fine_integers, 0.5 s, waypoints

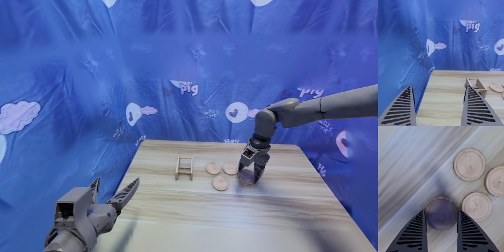R 510 -258 37, 1 0 -100, 77 64 1, 75. L 350 258 226, 94 0 -35, 0 -100 -1, 119. Base. Camera 50 26 660, 81 0 -58, 0 -100 0
51029,-25844,3697,13247,28428,64,7507,34953,25807,22580,-25745,106,-17925,11855,0,0,0

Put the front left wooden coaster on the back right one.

50595,-26013,3924,13307,28517,-149,9518,34960,25804,22591,-25743,109,-17929,11854,-3,0,0
